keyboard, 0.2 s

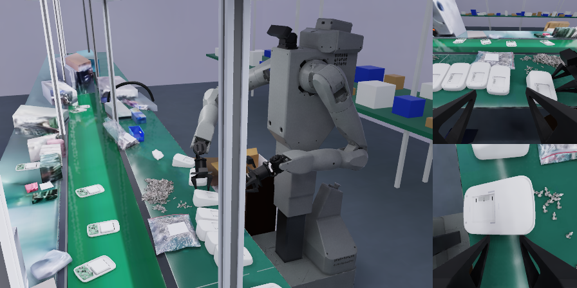R -68 854 1672, 8 87 -49, -99 0 -16, 55. L 94 744 1503, -87 36 -33, -36 1 93, 89. Camera 883, 0 34 94, 100 0 0

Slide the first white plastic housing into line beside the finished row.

R> d1 f3 s15 q3 x1
